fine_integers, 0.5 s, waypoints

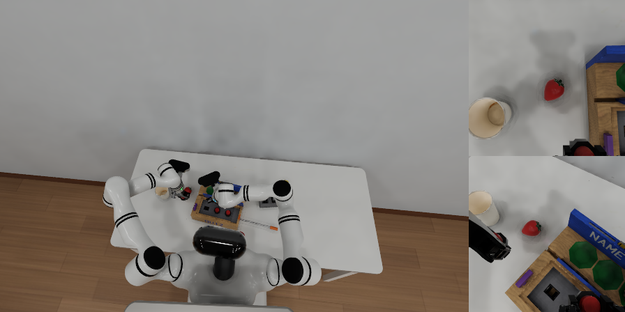R 362 78 189, 30 22 -93, 49 -87 -4, 32. L 375 237 162, 11 -1 -99, -22 -97 -1, 32. Camera -112 -28 1396, 51 1 -86, 4 -100 1
36240,7790,18880,-28621,-7458,-5306,3152,37491,23693,16232,31159,-3516,1779,3177

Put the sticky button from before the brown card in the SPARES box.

37929,-2219,21339,-29055,-5104,-5114,2134,35878,14008,13993,31073,-3337,1657,2140
